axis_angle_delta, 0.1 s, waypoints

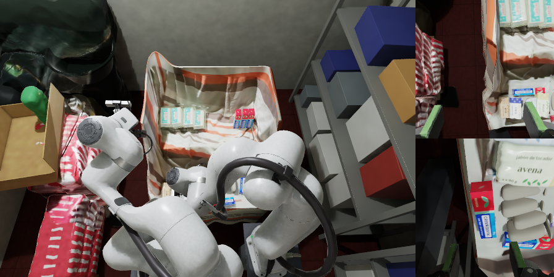R 199 7 26, 0 -42 -91, 100 2 -1, 62. L 350 316 392, 47 0 -88, -1 -100 0, 91. Camera -135 39 1240, 48 -3 -88, -3 -100 1

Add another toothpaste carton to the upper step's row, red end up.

right position: -0.2 0.5 -3.6; rotation: -0.06 0.01 1.00 2.6; gripper: 6.2
left position: -0.1 0.1 -0.1; rotation: -0.03 0.23 -0.97 0.3
